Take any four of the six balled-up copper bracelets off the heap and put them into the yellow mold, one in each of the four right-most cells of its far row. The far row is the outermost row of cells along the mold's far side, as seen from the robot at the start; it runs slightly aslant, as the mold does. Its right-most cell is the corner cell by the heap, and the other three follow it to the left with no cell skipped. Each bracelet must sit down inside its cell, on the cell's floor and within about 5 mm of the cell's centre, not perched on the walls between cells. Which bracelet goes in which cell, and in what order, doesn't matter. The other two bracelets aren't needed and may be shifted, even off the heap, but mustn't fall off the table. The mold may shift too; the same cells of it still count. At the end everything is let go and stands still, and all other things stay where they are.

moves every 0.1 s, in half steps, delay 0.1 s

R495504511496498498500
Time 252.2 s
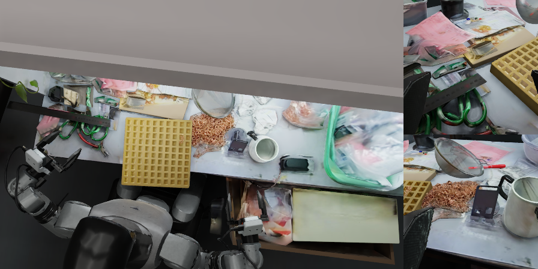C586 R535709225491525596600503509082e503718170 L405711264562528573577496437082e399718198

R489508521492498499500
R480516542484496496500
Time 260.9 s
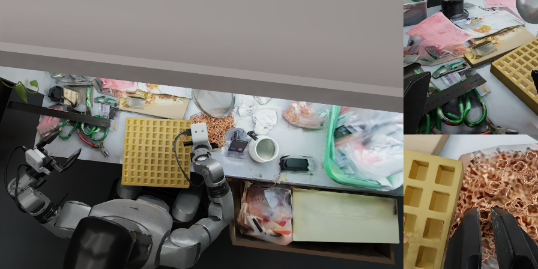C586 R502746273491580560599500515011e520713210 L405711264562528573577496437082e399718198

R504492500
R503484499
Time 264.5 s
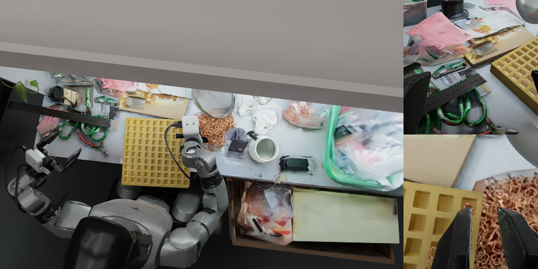C586 R497740278496580561600498508021e516712217 L405711264562528573577496437082e399718198

R552486474500514504500e537488470
R550490480501512503500e537486470
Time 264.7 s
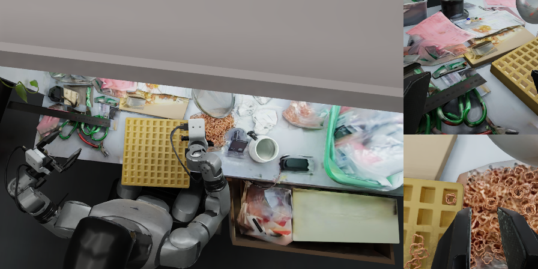C586 R503739275500580561600498503021e518712215 L405711264562528573577496437082e399718198

R534498493500510504500
R517506501499506506500
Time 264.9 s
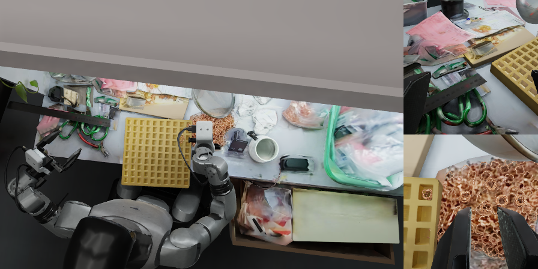C586 R508738273503579561600498499021e521710212 L405711264562528573577496437082e399718198

R511510505
R510514502
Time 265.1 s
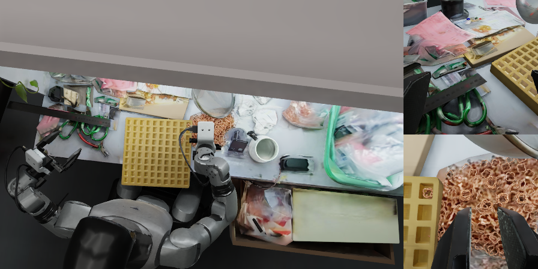C586 R508739274501580561600500498021e522710211 L405711264562528573577496437082e399718198

R504514502
R497514503
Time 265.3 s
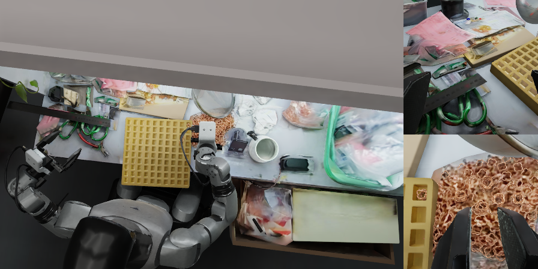C586 R509740274502579561600500497021e522710211 L405711264562528573577496437082e399718198

R497512501
R500508500
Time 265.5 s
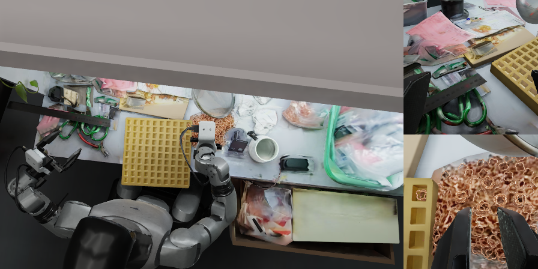C586 R508740274502579561600500497021e521711211 L405711264562528573577496437082e399718198

R501504498
hold
